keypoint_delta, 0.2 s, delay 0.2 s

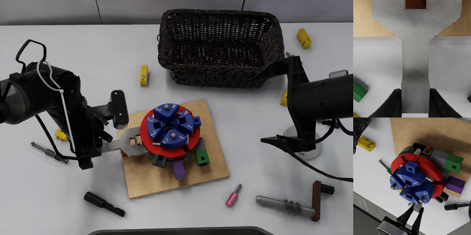R 153 486 294, -54 77 33, 18 49 -85, 99. L -159 622 285, 10 100 1, 22 -1 -98, 20. Camera 698, 1 87 50, 100 -1 0

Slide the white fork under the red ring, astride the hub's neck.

R500500500499498504501502496 L509500502495500520504500482
